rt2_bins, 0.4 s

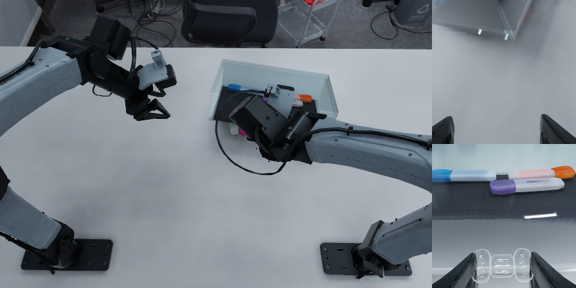R 309 -130 122, 74 -13 -66, -18 -98 -1, 41. L 332 137 156, 15 -59 -80, -97 -25 1, 66. Camera -80 3 712, 48 0 -88, 1 -100 1

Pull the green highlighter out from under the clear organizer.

0 172 122 158 119 172 133 165 128 128 128 128 128 128 85
